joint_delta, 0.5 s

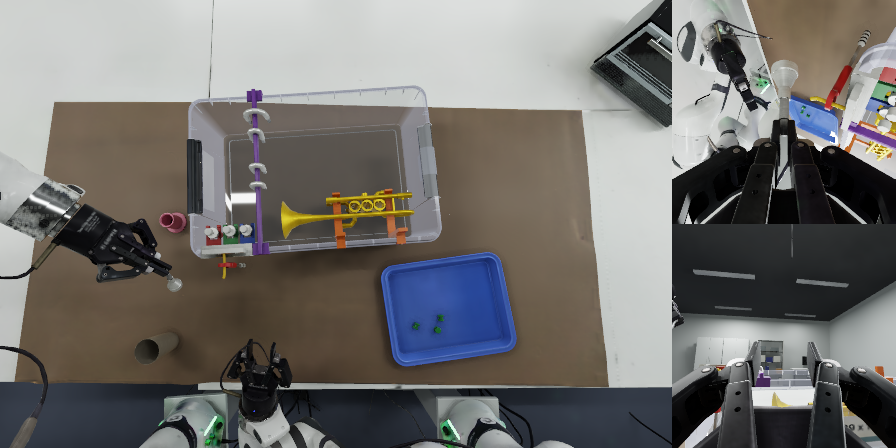R joints 63 45 27 -108 -119 46 138, 291 149 215, 84 -11 53, -14 -99 2, 45. L joints 20 6 -13 -101 -35 69 -85, 450 328 285, -47 -64 -60, 85 -14 -51, 8. Camera 460 4 891, 13 -1 -99, 1 -100 1

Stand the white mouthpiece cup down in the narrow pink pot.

R499500500500500500500499 L530561521542525572648492
